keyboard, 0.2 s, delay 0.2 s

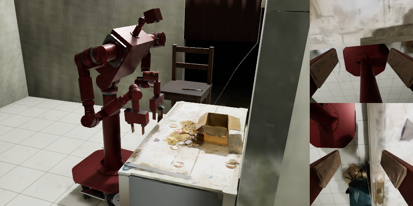R -102 778 1631, 6 99 13, 91 0 -41, 60. L 14 779 1881, 0 100 0, -43 0 -90, 74. Base. Head 0 70. Camera 841, 0 34 94, 100 0 0

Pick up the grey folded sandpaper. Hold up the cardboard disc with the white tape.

B 10 2 0.0
